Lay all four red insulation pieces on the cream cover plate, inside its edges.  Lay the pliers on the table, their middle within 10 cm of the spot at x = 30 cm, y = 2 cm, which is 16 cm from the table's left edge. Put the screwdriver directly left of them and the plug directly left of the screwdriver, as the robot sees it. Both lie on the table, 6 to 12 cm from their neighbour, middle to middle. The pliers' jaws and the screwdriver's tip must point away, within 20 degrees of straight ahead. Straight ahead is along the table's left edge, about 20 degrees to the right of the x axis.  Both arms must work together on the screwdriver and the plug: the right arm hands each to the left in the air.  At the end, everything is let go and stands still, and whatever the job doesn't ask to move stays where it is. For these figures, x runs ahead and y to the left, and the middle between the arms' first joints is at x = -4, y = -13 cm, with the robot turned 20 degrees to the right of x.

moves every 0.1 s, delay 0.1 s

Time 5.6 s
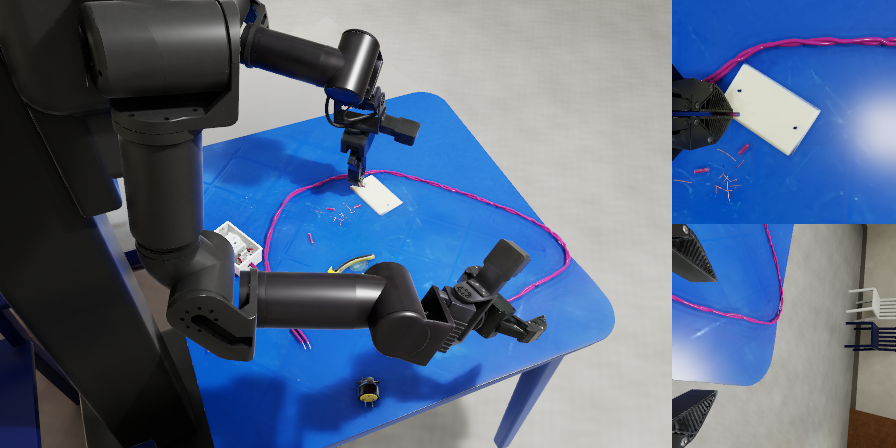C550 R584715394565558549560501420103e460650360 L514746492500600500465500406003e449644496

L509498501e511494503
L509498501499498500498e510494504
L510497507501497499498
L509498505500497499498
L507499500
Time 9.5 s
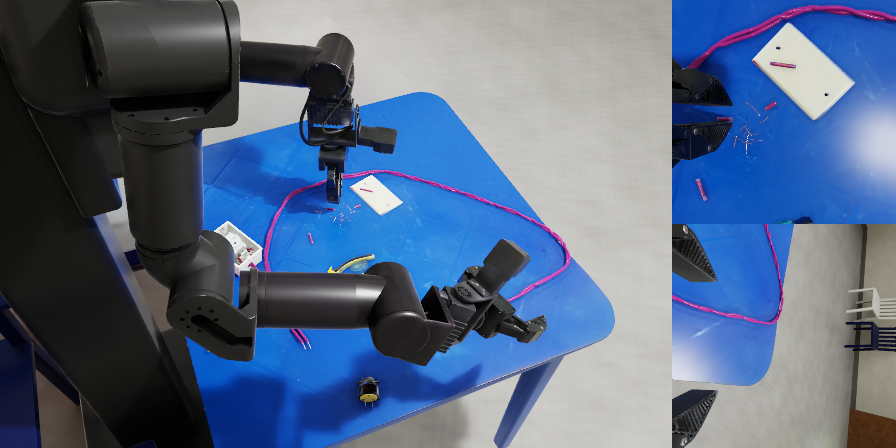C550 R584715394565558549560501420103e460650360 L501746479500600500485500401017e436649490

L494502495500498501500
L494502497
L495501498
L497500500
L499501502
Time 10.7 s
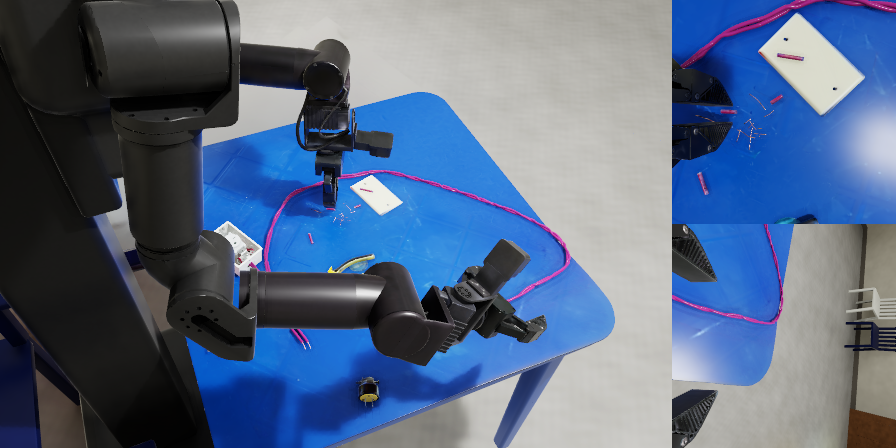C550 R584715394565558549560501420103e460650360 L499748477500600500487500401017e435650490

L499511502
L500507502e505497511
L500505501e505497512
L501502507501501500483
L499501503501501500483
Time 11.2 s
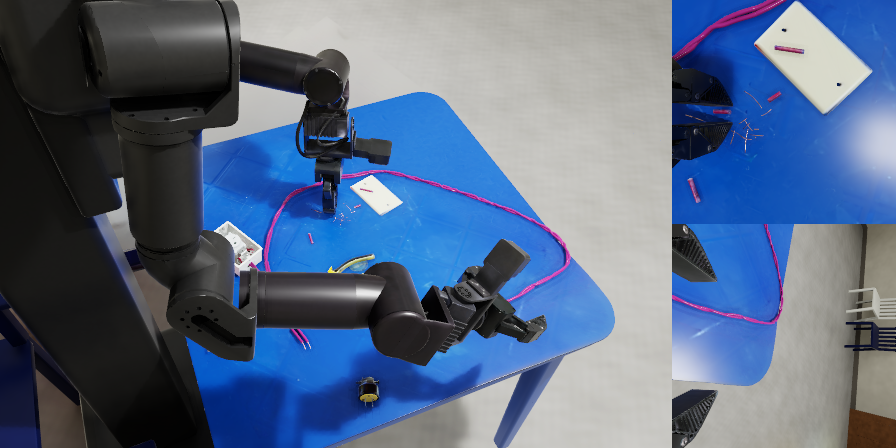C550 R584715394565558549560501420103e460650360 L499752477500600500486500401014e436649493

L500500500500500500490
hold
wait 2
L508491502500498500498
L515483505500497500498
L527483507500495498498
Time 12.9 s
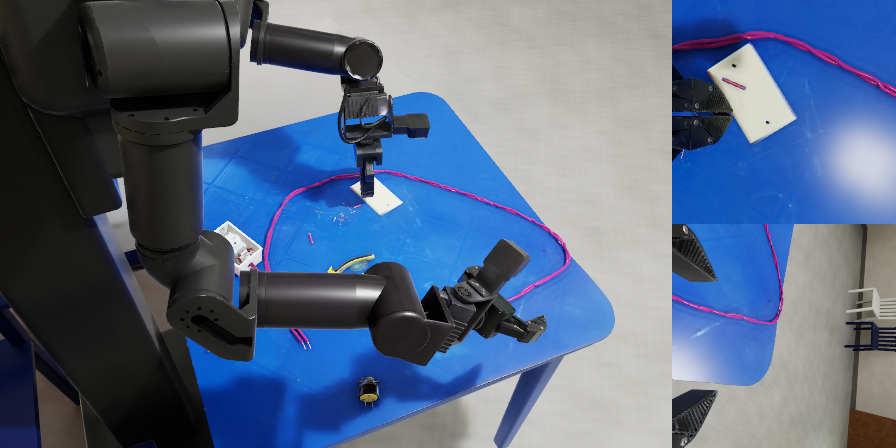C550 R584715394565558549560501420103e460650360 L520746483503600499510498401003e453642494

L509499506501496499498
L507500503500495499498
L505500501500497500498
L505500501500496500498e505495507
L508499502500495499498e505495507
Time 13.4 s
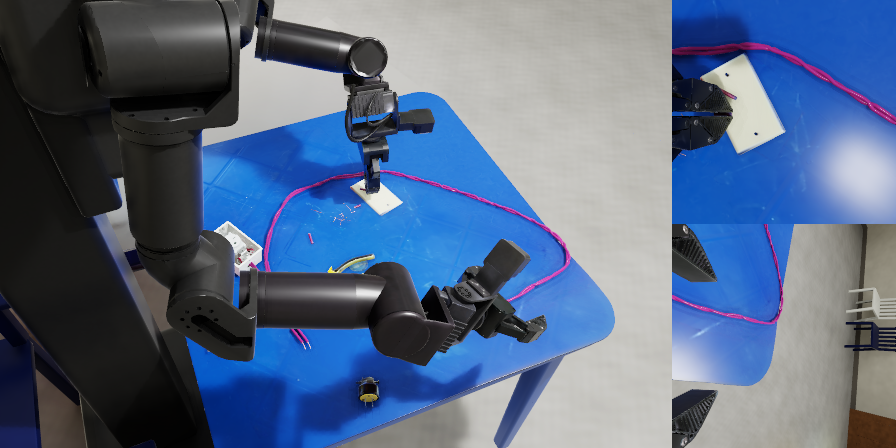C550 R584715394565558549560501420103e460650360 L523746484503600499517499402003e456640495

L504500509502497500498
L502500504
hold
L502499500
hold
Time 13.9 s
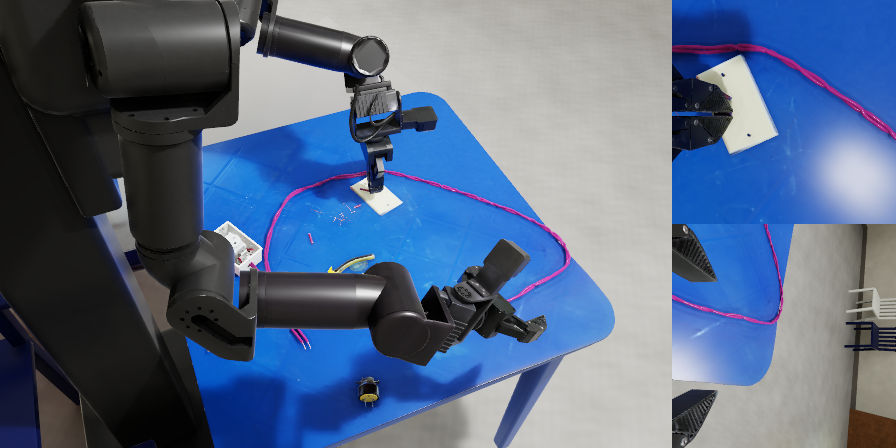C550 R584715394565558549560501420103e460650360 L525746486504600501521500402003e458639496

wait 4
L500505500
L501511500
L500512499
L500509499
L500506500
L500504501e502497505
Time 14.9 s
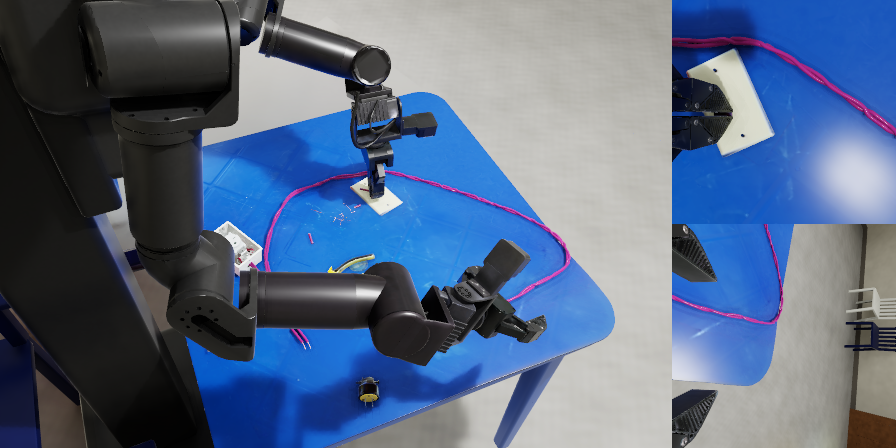C550 R584715394565558549560501420103e460650360 L525750486504600500522499402003e460637495

L500501500500500500515e501498506
L499500506501501500515
L497493503500498500512
L496485498500497500505
L489488494499495501500
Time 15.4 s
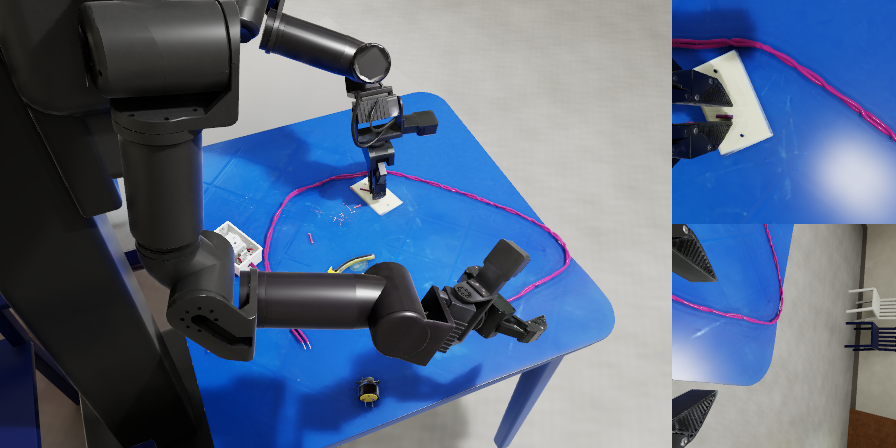C550 R584715394565558549560501420103e460650360 L526748486504600501523500403016e460637497

L483494491499494502500
L486499493499496501500
L487502493499496501500e487506506
L487502494500495501500e488505506
L487503498501497502500
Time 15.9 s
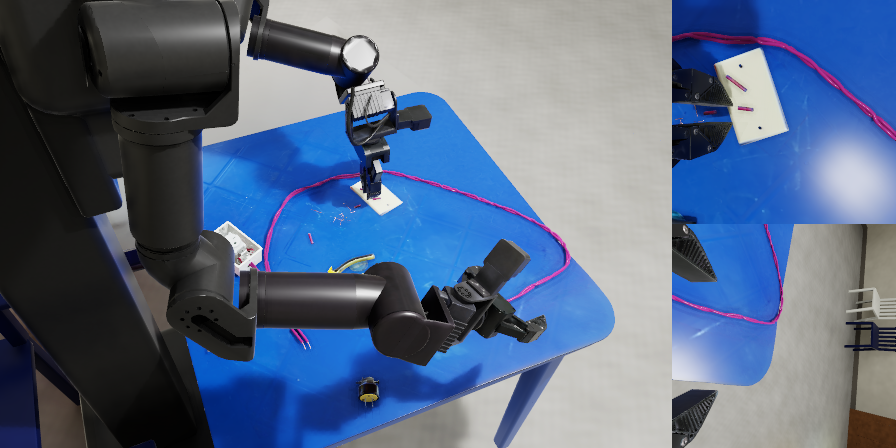C550 R584715394565558549560501420103e460650360 L521745482503600500532499405017e452642498

L488503495500496502500
L491502495499495501500
L491502493499496501500
L491502495499495501500
L492502493499494501500e492502504
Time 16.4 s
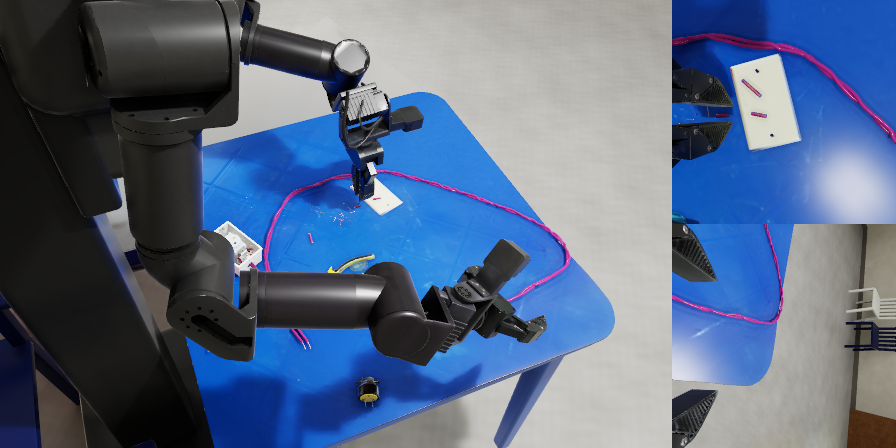C550 R584715394565558549560501420103e460650360 L517745481501600500540500408017e448644498

L492503495500496501500e495500506
L494503502
L499500502
hold
hold
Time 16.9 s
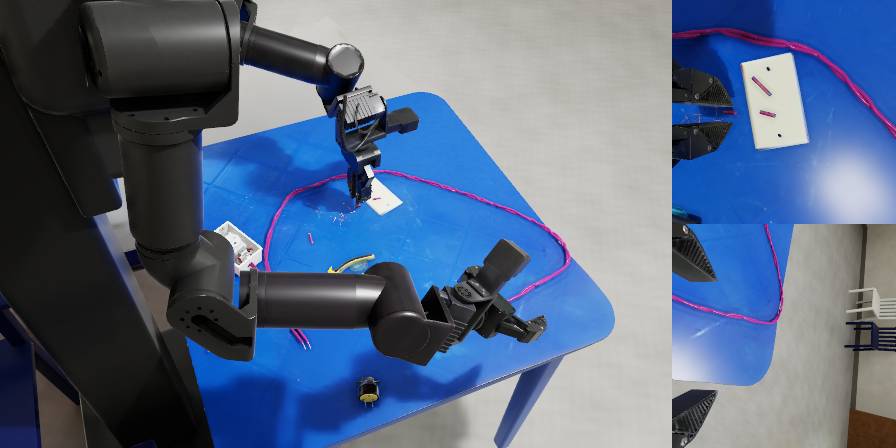C550 R584715394565558549560501420103e460650360 L515746480500600500544500410017e446644499

L499507500
L498514500
L497515501500501501500
L499511500
L501507500
L501504499
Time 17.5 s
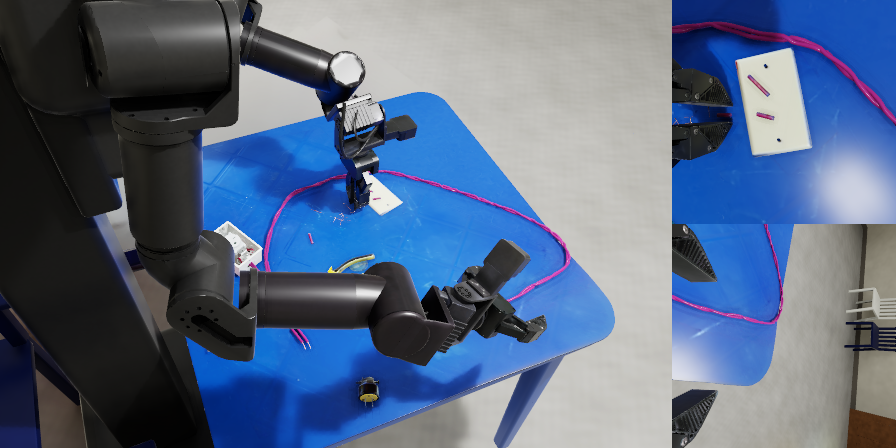C550 R584715394565558549560501420103e460650360 L514752480500600500543500410017e448643498

L500502499500500500483e503497505
L500501500500500500483e503497505
L499501505501501500490
L500501503
hold
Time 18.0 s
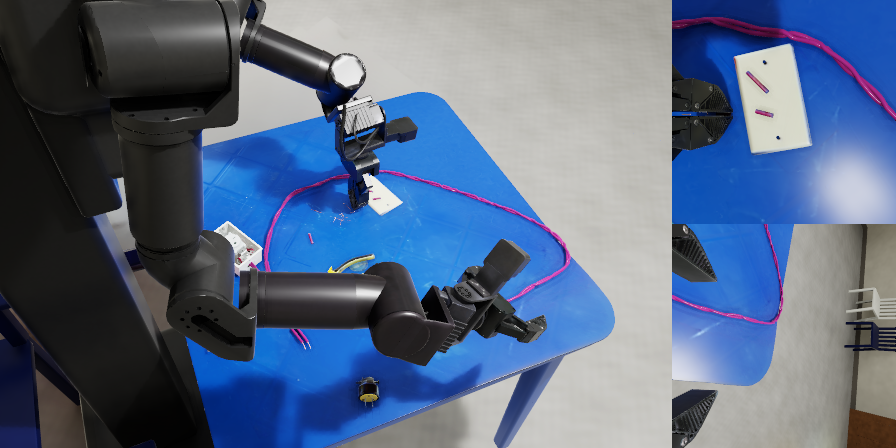C550 R584715394565558549560501420103e460650360 L515752479500600499543499410003e450643499

hold
L501492506500503500498
L504483511501506500498
L510483517501510499498
L513487519500512498498
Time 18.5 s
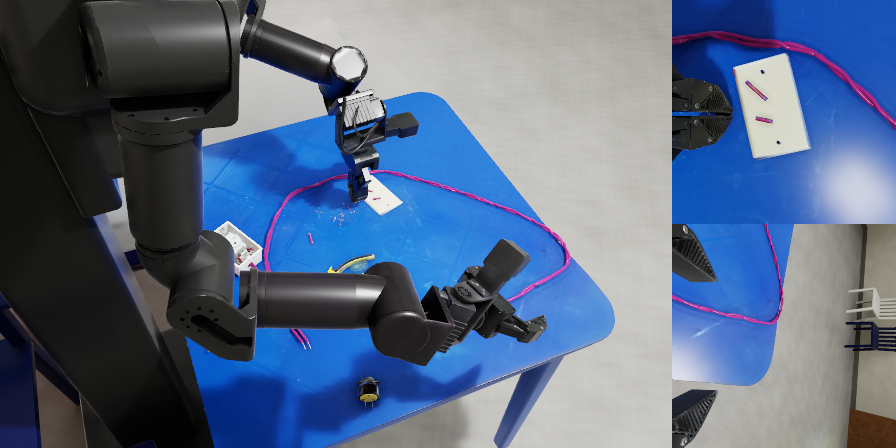C550 R584715394565558549560501420103e460650360 L515749482499600500537500407003e450642502

L513492523501513498498
L511495522501513498498
L507496514501508499498
L506497512501507499498
L505499510500509500498
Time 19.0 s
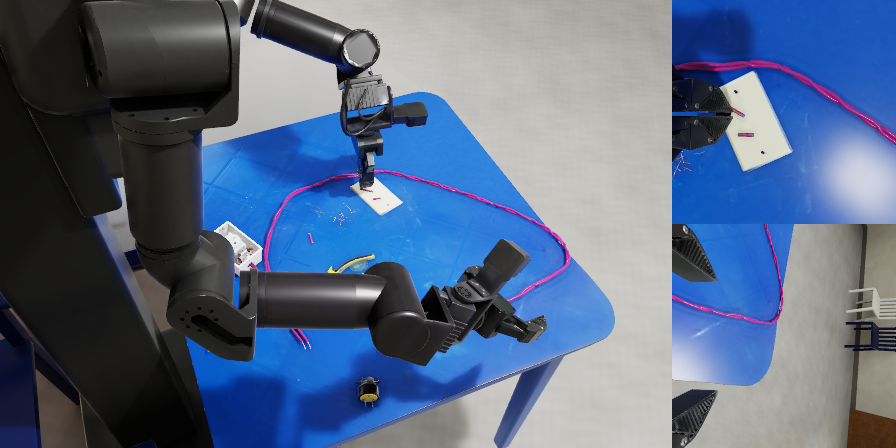C550 R584715394565558549560501420103e460650360 L519746490502600500518500402003e455636507

L505498511501508500498
L506497509501508499498
L505498507500509499498
L505498508501509499498
L505498508501510499498
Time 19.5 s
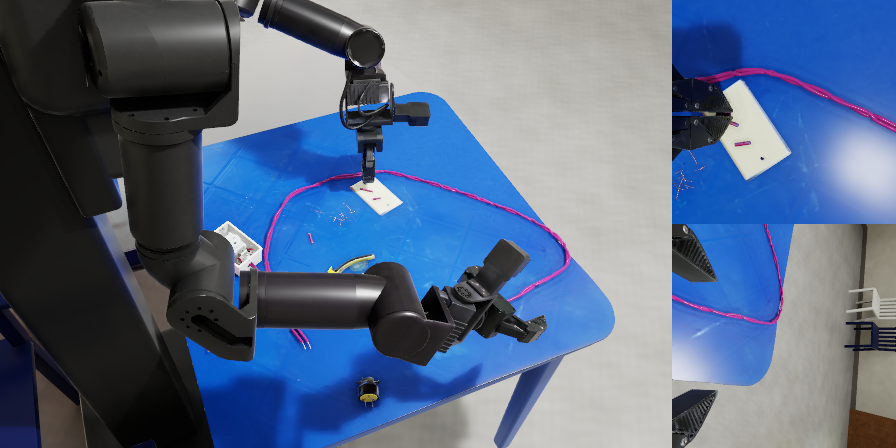C550 R584715394565558549560501420103e460650360 L521746495503600500503500400003e459633509

L503499507500511499498
L503498505501508499498
L502498503501504500498
hold
hold
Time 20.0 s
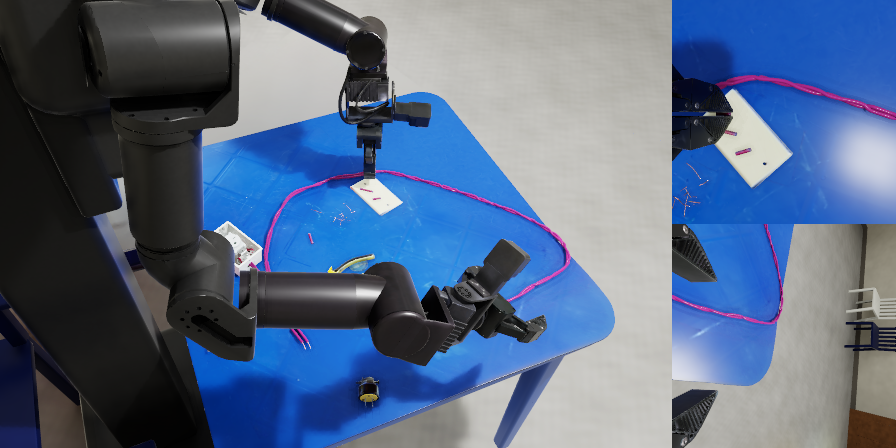C550 R584715394565558549560501420103e460650360 L522746497504600501490501400003e461631511

hold
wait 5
L501506499
L501512499
L501512500
L500510500
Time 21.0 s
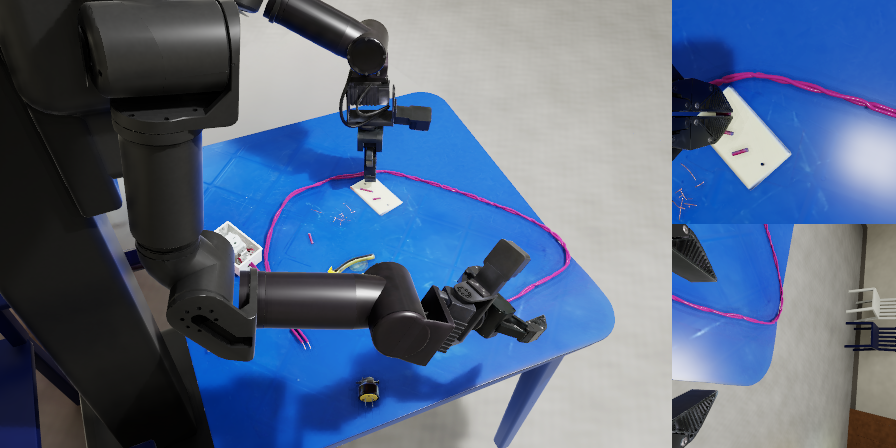C550 R584715394565558549560501420103e460650360 L522749497504600500490501401003e462631509

L501506500
L500504500
L501502501500499499515
L501500501500499499515
L495495496500500500512
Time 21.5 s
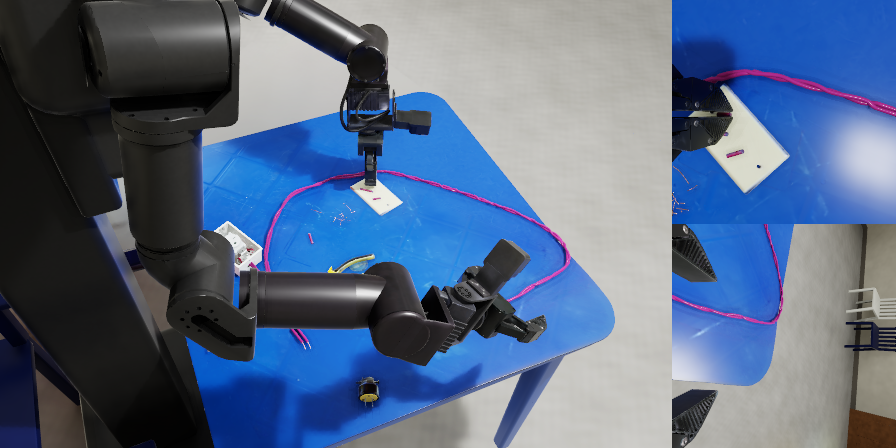C550 R584715394565558549560501420103e460650360 L523751497504600501490501401009e463631507

L490490490500500500505
L483491481499506500500
L476494475499512501500
L479497480500510501500
L480499480500510501500
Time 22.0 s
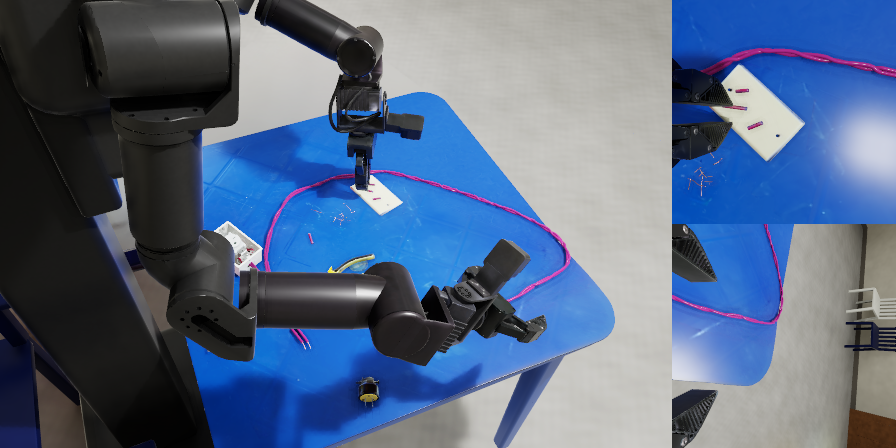C550 R584715394565558549560501420103e460650360 L517746489504600500480501402017e457633511

L476499477500513501500
L482500482500510500500
L482501483501511500500
L478501480501514501500
L476501473500516501500
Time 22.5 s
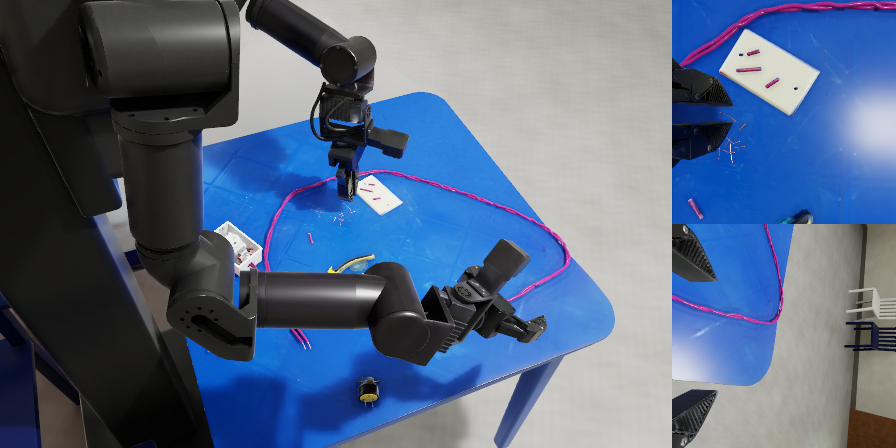C550 R584715394565558549560501420103e460650360 L508745479504600500460501408017e453635513

L478501476500517501500
L479501478500517501500
L483500480501516500500
L485500481501516500500
L485500481500517500500
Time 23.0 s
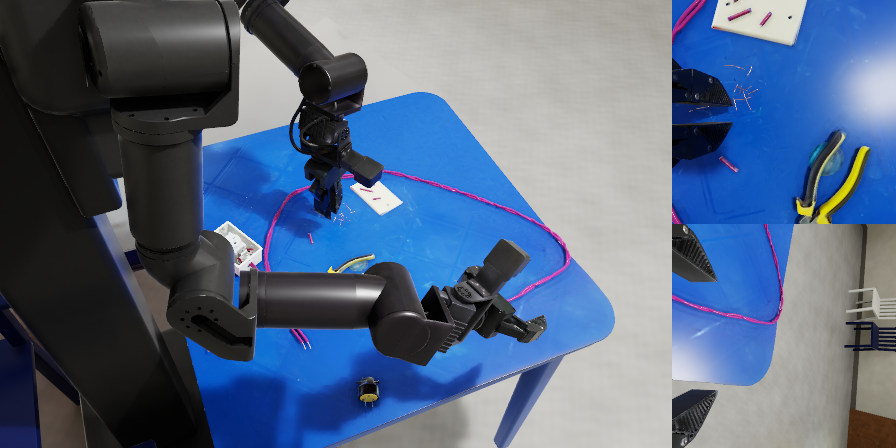C550 R584715394565558549560501420103e460650360 L497746467502600500435501424017e453635512

L488499484500517500500
L490499487500516500500
L496499492500510500500
L497500493501510500500
L496500493501512500500
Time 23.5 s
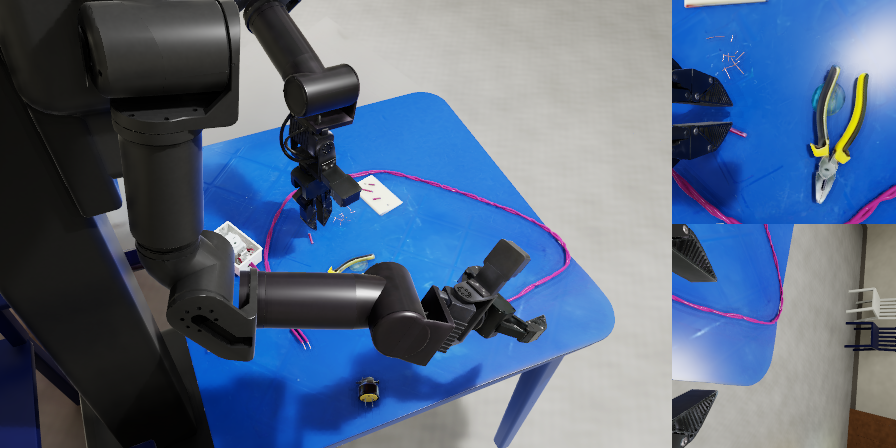C550 R584715394565558549560501420103e460650360 L491746461501600500418500443017e457633512

L496499491500510500500
L498499494500509499500
L497500494500511499500
L497500495500511500500
L498499495500513500500
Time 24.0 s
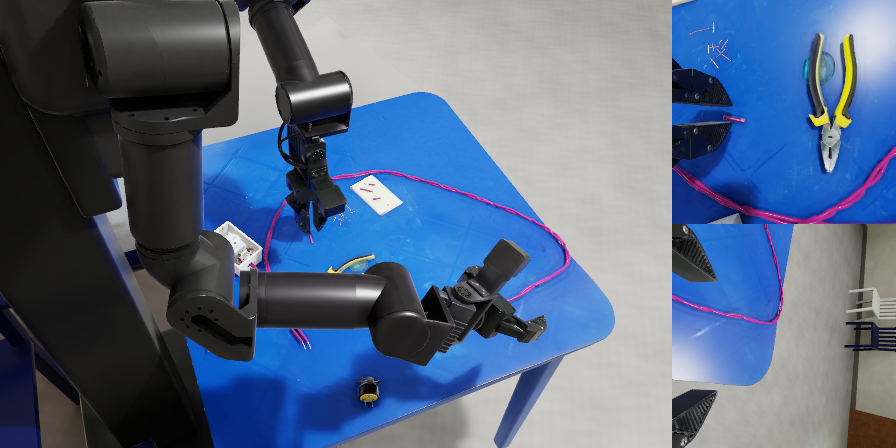C550 R584715394565558549560501420103e460650360 L488746458500600500409500459017e461631510

L498499495500515500500
L499499496500510500500
L502499499500503499500
hold
hold
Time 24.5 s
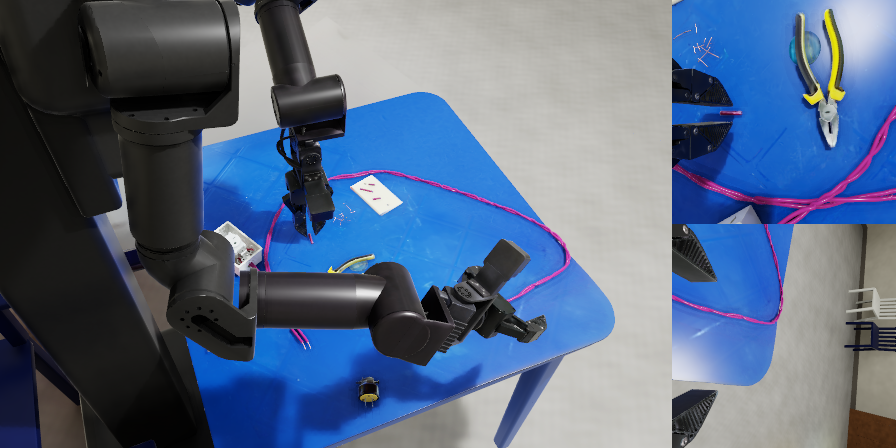C550 R584715394565558549560501420103e460650360 L487746456500600500404500474017e465628509

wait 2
L499507501
L498514503
L496515505
L496513502
L498509500
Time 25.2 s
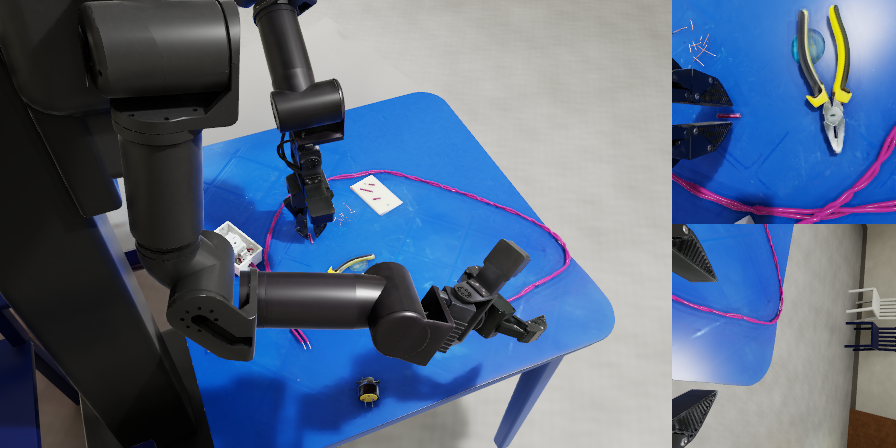C550 R584715394565558549560501420103e460650360 L488750457501600500404501474017e464629509

L497506499
L498503499500500501483e495505497
L498501499500500501483e495505498
L496501499500499501490
L497501500
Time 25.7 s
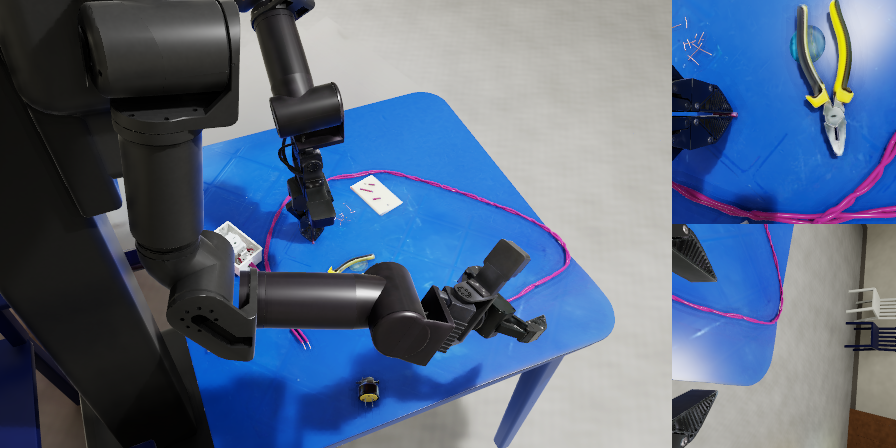C550 R584715394565558549560501420103e460650360 L488752457500600500404500474001e463630508

L496502500
L496502500
L497502500
L506494505
L515486511500501500500
L528486518501504499500
L536489521501507498500
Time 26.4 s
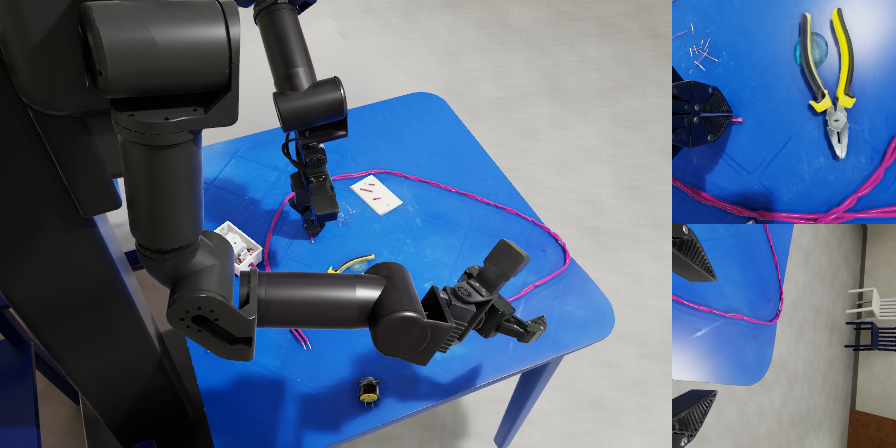C550 R584715394565558549560501420103e460650360 L490750459499600499403499475000e465628509

L530492519501506498500
L530493519501507498500
L533495520501508499500
L527496517502505498500e504495501
L526496515502506498500e502497502
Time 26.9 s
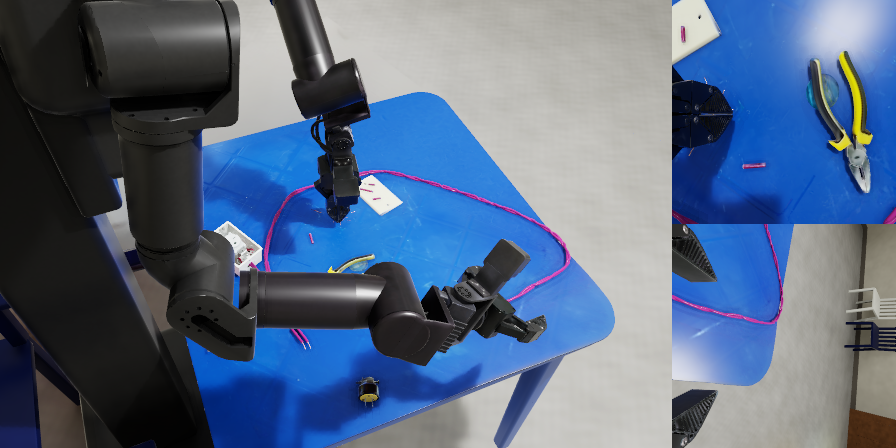C550 R584715394565558549560501420103e460650360 L504747468500600500401500488000e471621511

L524498514500508500500
L530497520501509499500
L533496521501509498500
L529497518501509498500
L526497517502509498500
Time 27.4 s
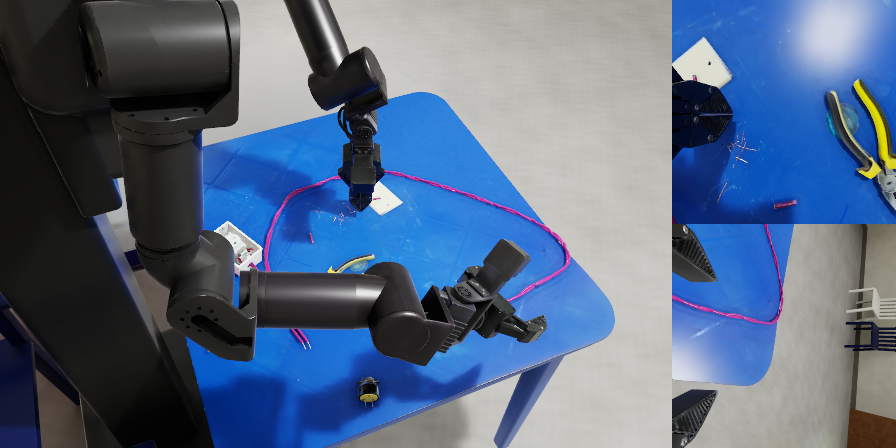C550 R584715394565558549560501420103e460650360 L516747475501600499400501503000e473618511

L524497514502509498500e500502498
L522497513501509499500e498504498
L510500506500504500500
L509501507501504499500
L510500504500507499500
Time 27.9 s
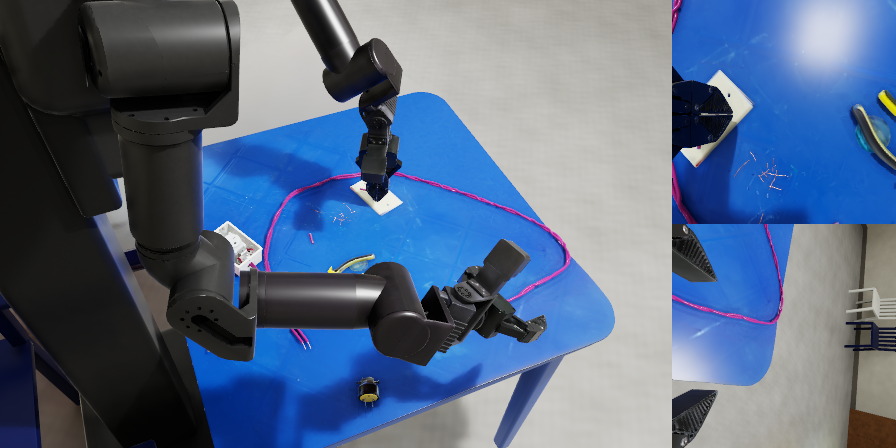C550 R584715394565558549560501420103e460650360 L526746481503600500402503518000e473618510

L509499506500506500500
L509499506501505499500
L511498506501506499500
L510498505501506499500
L510498506501506499500e497504499
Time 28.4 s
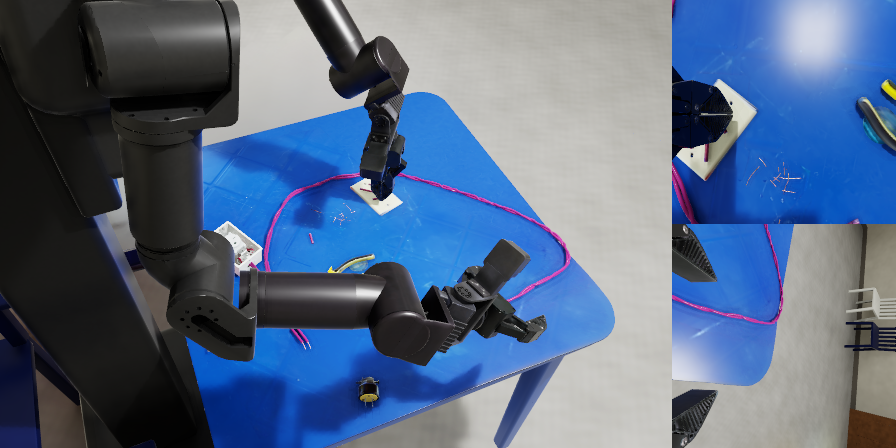C550 R584715394565558549560501420103e460650360 L529746483503600500404503529000e474618508

L509498504501508499500e497505499
L504500503500504499500
L502500502
hold
hold
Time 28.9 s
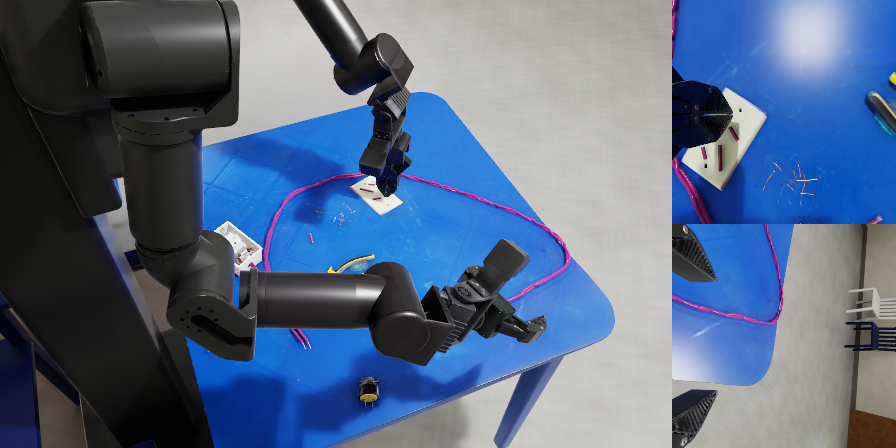C550 R584715394565558549560501420103e460650360 L531746485505600500407504537000e474619508

hold
hold
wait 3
L487500492500497501536
L475500484500494501536
L477499482498496501529
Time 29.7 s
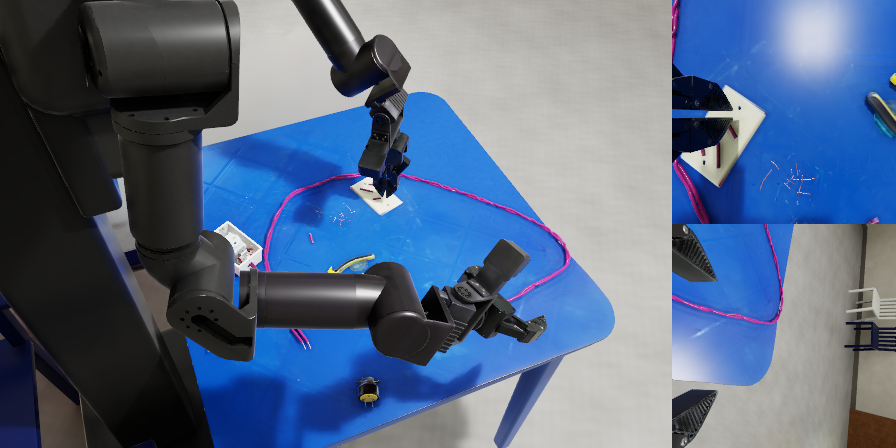C550 R584715394565558549560501420103e460650360 L529746483505600502406504534016e473619509

L477498483499495501511
L473499483500492500500
L476500482498496501500e487509508
L475500483498495502500e485511507
L471500483499491501500
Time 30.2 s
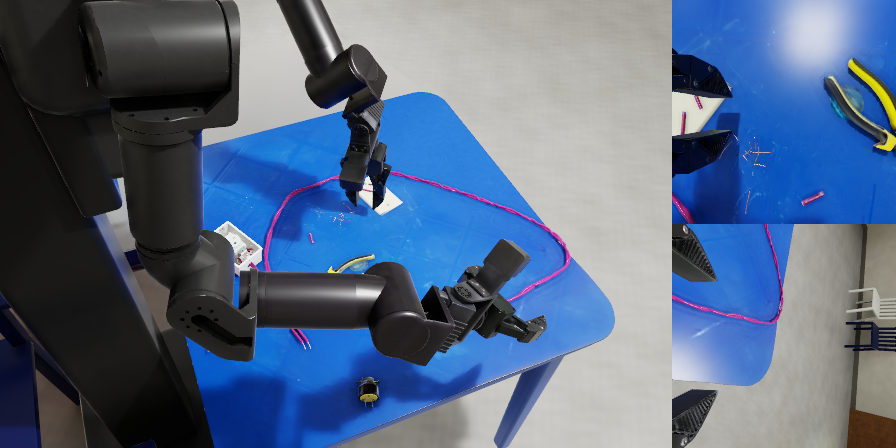C550 R584715394565558549560501420103e460650360 L518745476504600501403504524035e469621514

L467500476498492501500
L468500477499492501500
L471500481499492501500
L472500480498492502500
L475500484499491502500
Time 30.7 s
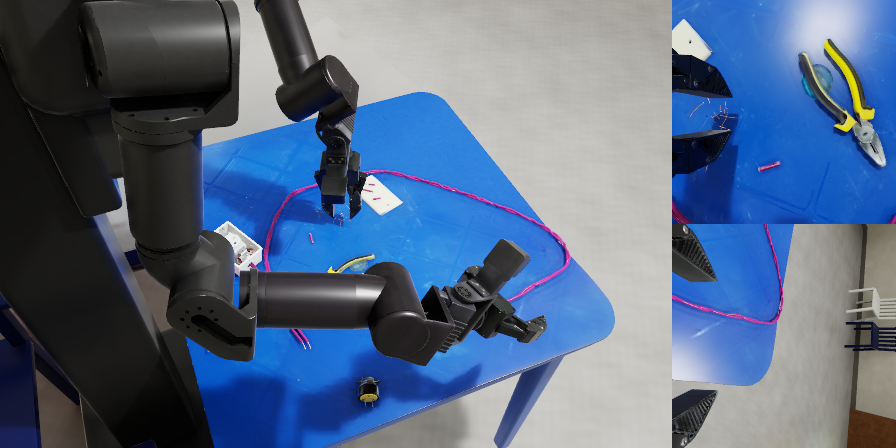C550 R584715394565558549560501420103e460650360 L504745467503600501400503508035e463626515

L477500483499491501500
L478500484499492501500
L480500485498492502500
L488500490499495501500e488510497
L490500493499495501500e488510497
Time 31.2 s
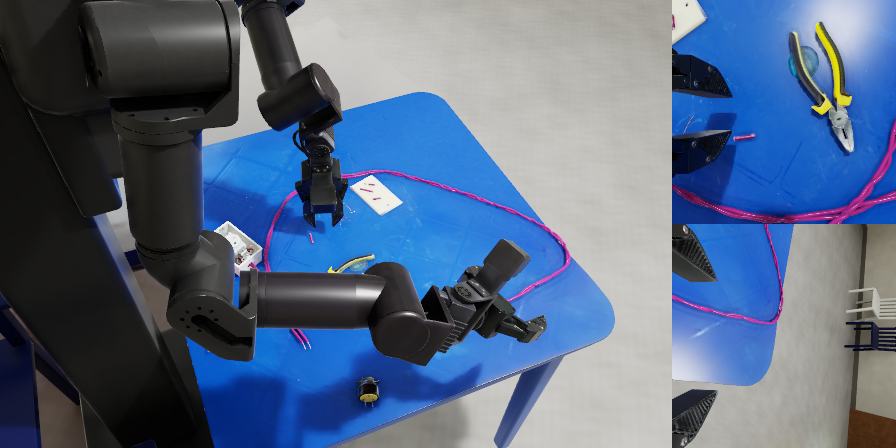C550 R584715394565558549560501420103e460650360 L495744461502600501400502493035e458632513

L487501492499494501500
L489500493499495501500
L490500493499495501500
L493500494499494501500
L492500494499494501500
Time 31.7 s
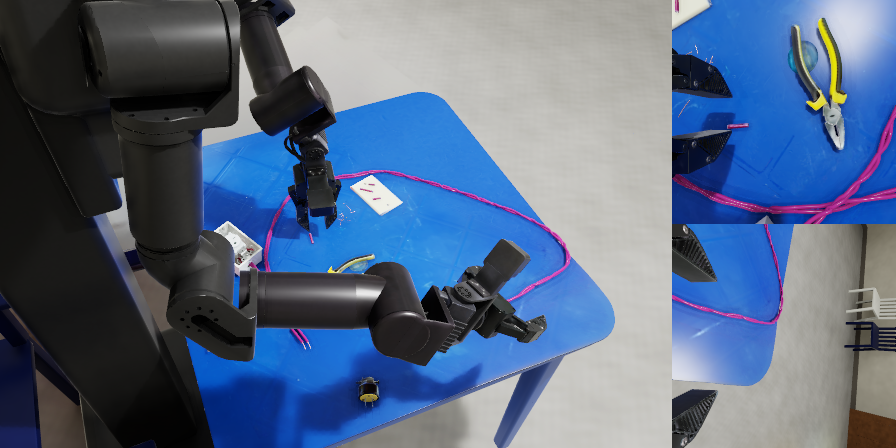C550 R584715394565558549560501420103e460650360 L491744458501600501401501484035e453636511

L492500494499493501500
L491500492499493501500
L494500493499495501500
L496500494
L499499498
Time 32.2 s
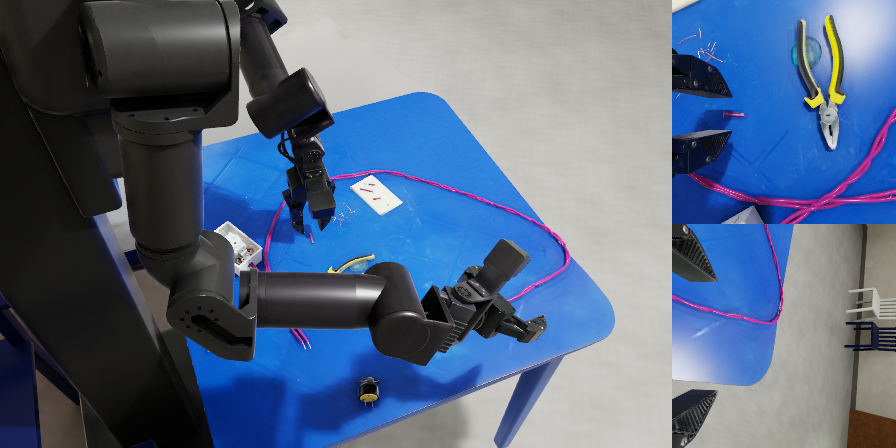C550 R584715394565558549560501420103e460650360 L488745457500600500404500473035e450639509

hold
hold
hold
hold
hold
L500507500500501500482
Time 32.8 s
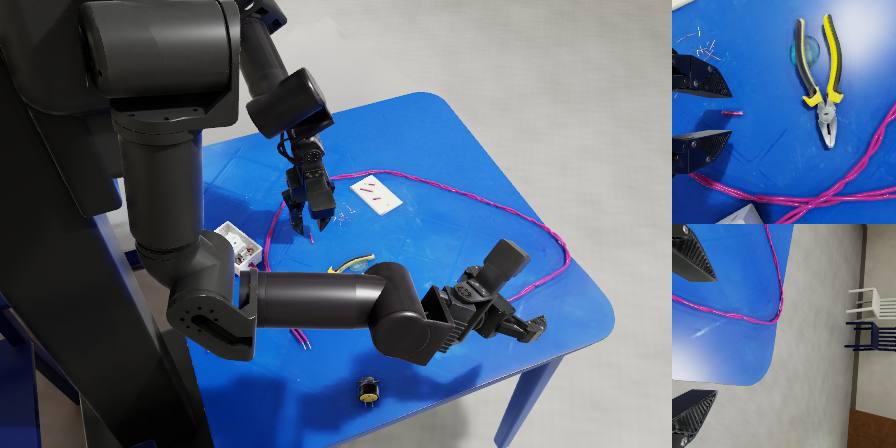C550 R584715394565558549560501420103e460650360 L488744456500600500404500473035e450639509

L500513501500502500482
L498515502501502500487
L498514501501502500495
L498512499
L499510500
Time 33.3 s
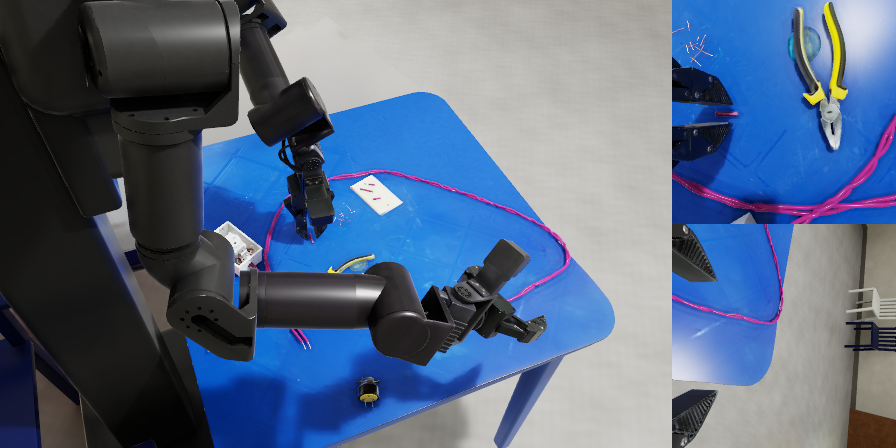C550 R584715394565558549560501420103e460650360 L488750456500600500403500476019e450640507

L499507500
L499505500
L499503500500500500482
L499502500500500500482
L500501500500500500490
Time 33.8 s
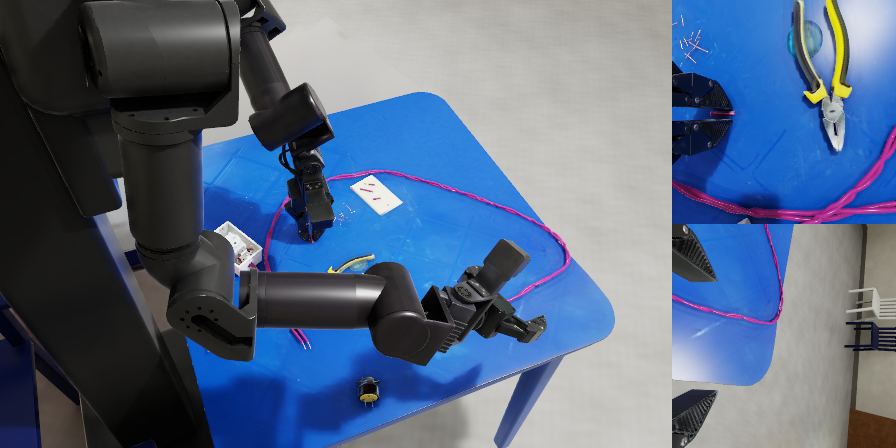C550 R584715394565558549560501420103e460650360 L488752456500600500403500476008e450640506

hold
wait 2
L509493506500501499497
L518486511
L529486518501505499497
L533489520501508499497
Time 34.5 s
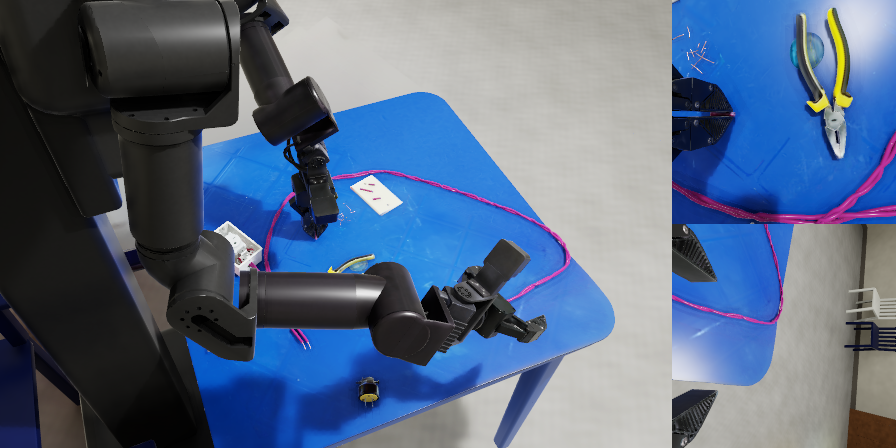C550 R584715394565558549560501420103e460650360 L491750458499600500403499478004e451638508

L528493520501506498497
L528494520501506498497
L529496521501508499497
L524496518502505499497
L524496518502505499497
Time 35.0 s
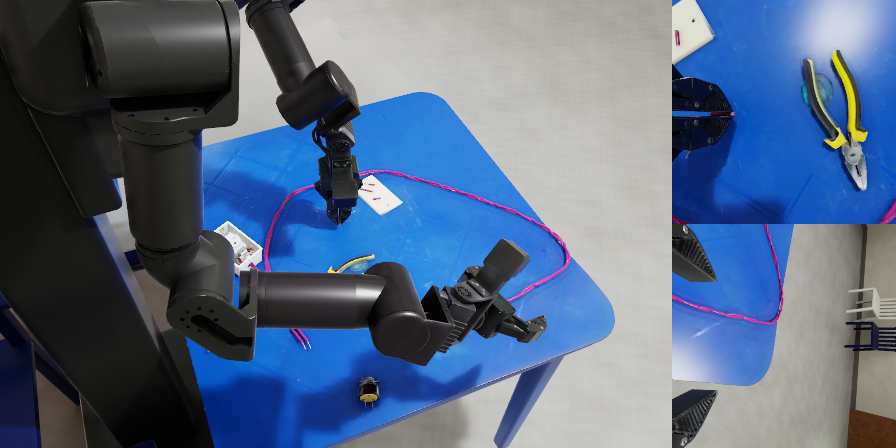C550 R584715394565558549560501420103e460650360 L504747467501600500401501490004e459631512

L527497515500509499497
L531497521501509498497
L530497521502509499497e508493500
L526497518502509499497e507495498
L524498515501508499497
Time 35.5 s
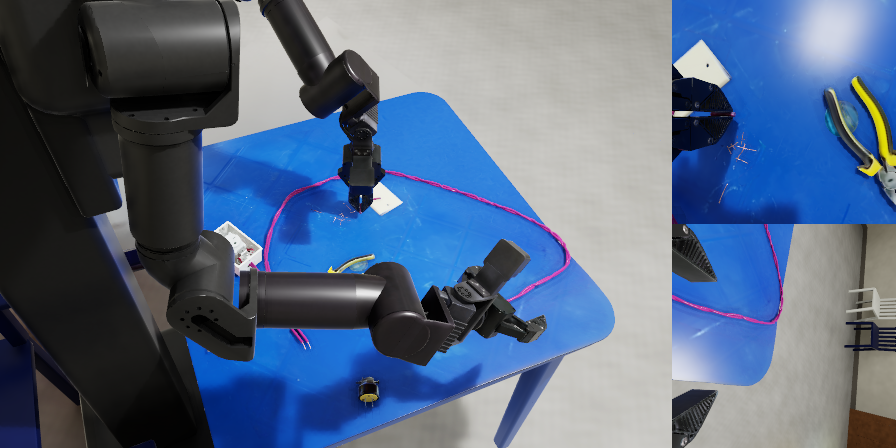C550 R584715394565558549560501420103e460650360 L517746474502600500400502506004e464627513

L522498514501509499497
L520498514501509499497
L512498510501505499497
L511498509501505499497
L510499507501507499497
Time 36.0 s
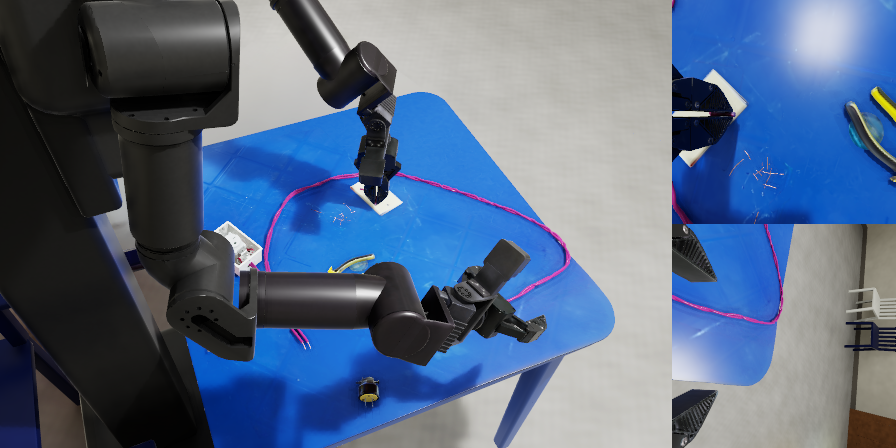C550 R584715394565558549560501420103e460650360 L525746479503600500402503519004e467625511

L510499508501505499497
L509499505501506500497
L508499506501506500497
L509498506501506499497e500501498
L508498506501507499497e500501498
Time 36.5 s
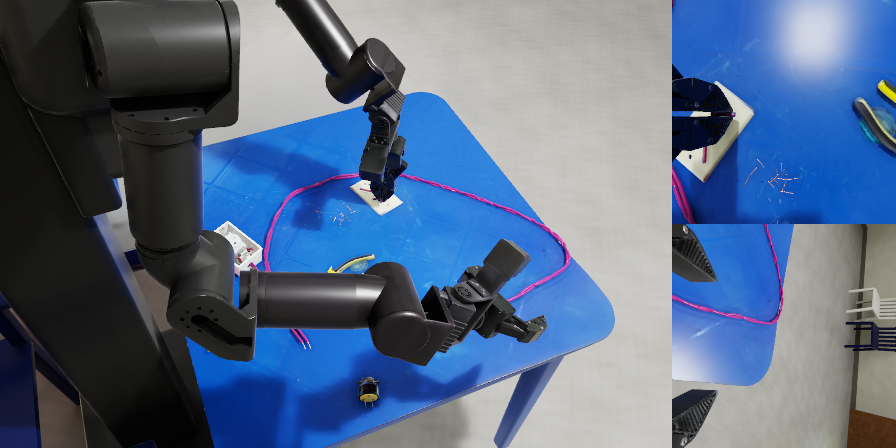C550 R584715394565558549560501420103e460650360 L529746482504600501405504531004e469624510

L505500503500507500497
L503501504500505500497
L503499503
L503499502
L502499501
